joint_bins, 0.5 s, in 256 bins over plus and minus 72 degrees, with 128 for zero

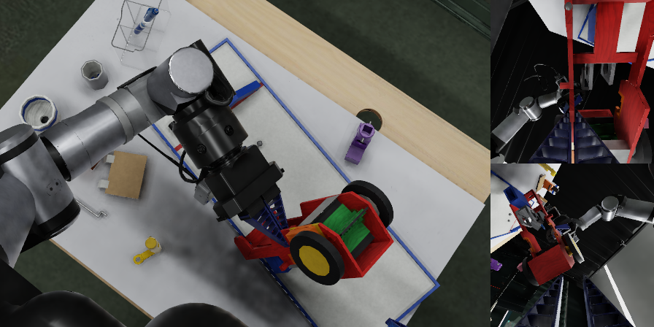R joints -17 -41 28 -49 -148 94 13, 268 -156 228, 6 100 3, -60 1 80, 29. L joints -32 28 -22 -58 106 89 -7, 290 32 180, -30 -88 -36, 90 -13 -41, 5. Camera 146 -2 1197, 19 14 -97, 59 -81 0

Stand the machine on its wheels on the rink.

128 128 128 128 128 128 128 74 148 124 138 123 144 125 119 0
